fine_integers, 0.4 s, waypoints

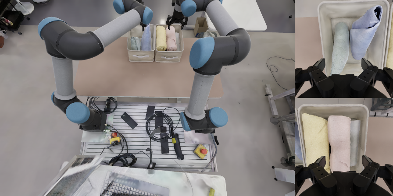R 667 -188 230, -1 0 -100, 4 -100 0, 85. L 645 101 231, -1 4 -100, -2 -100 -4, 85. Camera -187 5 1000, 35 0 -94, 3 -100 1
66743,-18765,23021,31385,594,-176,8460,64474,10133,23065,-31005,304,105,8469

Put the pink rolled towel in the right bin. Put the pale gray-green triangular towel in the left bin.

66715,-18676,23526,31386,614,-65,8476,64517,10193,23486,-31026,282,62,8478
